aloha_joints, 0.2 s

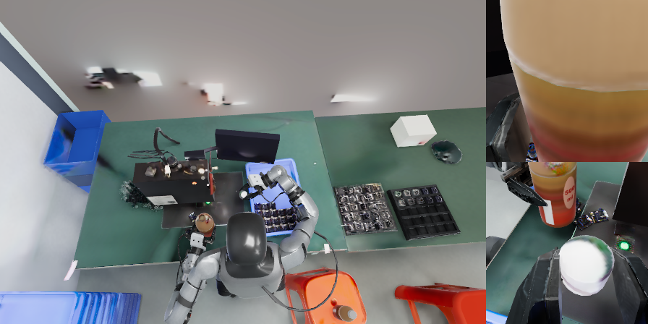R joints -65 -41 34 8 38 24 80, 260 11 211, -32 85 -42, 94 35 -3, 31. L joints 56 42 1 -35 -26 -28 -3, 165 174 128, 94 -30 -14, -31 -95 -1, 71. Camera -112 22 1204, 47 -2 -88, -5 -100 -1
[0.976, 0.731, 0.026, -0.616, -0.456, -0.482, -0.058, 0.89, -1.142, -0.714, 0.591, 0.147, 0.664, 0.418, 1.403, 0.39]

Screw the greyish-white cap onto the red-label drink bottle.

[0.783, 0.760, -0.143, -0.675, -0.350, -0.323, -0.076, 0.38, -1.142, -0.714, 0.591, 0.147, 0.664, 0.418, 1.403, 0.00]
